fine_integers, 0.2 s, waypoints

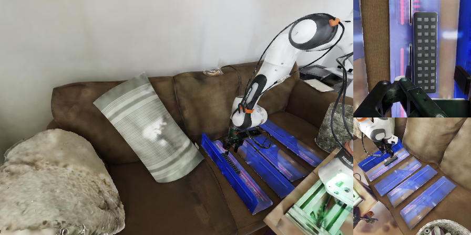R 416 70 132, -19 12 -97, 13 99 10, 62. Camera 2 738 883, 68 -44 -59, -51 -86 5
41556,6964,13165,-1751,-29362,-1640,6238

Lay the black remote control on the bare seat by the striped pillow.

41557,7214,11233,-1932,-29438,-1271,6222
